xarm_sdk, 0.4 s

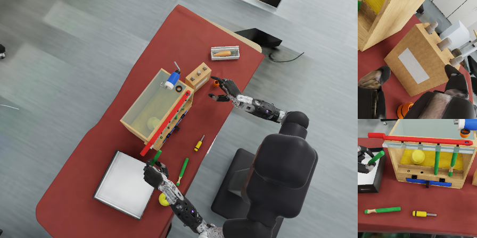R 376 -311 123, 91 -6 -40, 23 -74 64, 78, tips 20 -11 140, 25 90 145, 4 36 87, -12 31 84, -31 30 83. L 472 147 162, 46 -65 -60, 86 18 47, 14, tips 14 24 139, 12 63 144, 15 37 84, 30 31 80, 47 27 75. Camera 324 192 1409, 10 -21 -97, -91 -42 0
right.set_servo_cartesian([375.8, -310.7, 123.1, 122.4, -41.2, 63.2])
right.set_gripper_position(650)
right.move_thumb(19.9, -11.1, 140.0)
right.move_index(24.6, 89.8, 145.0)
right.move_middle(4.2, 36.0, 87.4)
right.move_ring(-12.2, 30.9, 84.3)
right.move_little(-30.7, 30.2, 82.5)
left.set_servo_cartesian([471.8, 146.7, 161.6, 141.6, 40.2, 74.6])
left.set_gripper_position(117)
left.move_thumb(13.7, 24.3, 139.2)
left.move_index(12.3, 62.8, 144.0)
left.move_middle(14.5, 37.0, 84.0)
left.move_ring(29.7, 30.7, 79.9)
left.move_little(46.6, 26.9, 74.9)

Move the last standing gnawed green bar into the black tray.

right.set_servo_cartesian([395.6, -207.2, 135.6, 106.5, -60.0, 78.8])
right.set_gripper_position(699)
right.move_thumb(19.8, -10.6, 140.1)
right.move_index(24.5, 89.5, 145.1)
left.set_servo_cartesian([527.8, 226.7, 112.3, 150.2, 13.0, 78.6])
left.set_gripper_position(0)
left.move_index(12.3, 62.5, 143.9)
